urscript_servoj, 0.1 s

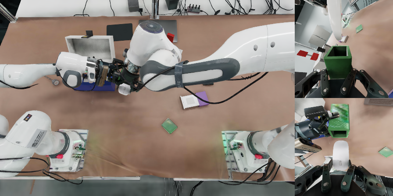R joints 29 26 41 -98 4 134 76, 243 159 278, -23 38 -90, -26 -91 -32, 56. L joints 67 78 -70 -148 69 169 92, 390 171 167, 3 -87 -49, -55 39 -73, 65. Camera -16 32 933, 31 2 -95, 0 -100 -2
servoj([0.5109, 0.4577, 0.7163, -1.7080, 0.0669, 2.3410, 1.3199]) # right
rq_move(86) # right
servoj([1.1734, 1.3653, -1.2153, -2.5800, 1.1985, 2.9538, 1.6135]) # left
rq_move(59) # left

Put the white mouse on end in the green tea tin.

servoj([0.5179, 0.4905, 0.7170, -1.6724, 0.0783, 2.3277, 1.3079]) # right
rq_move(209) # right
rq_move(177) # left
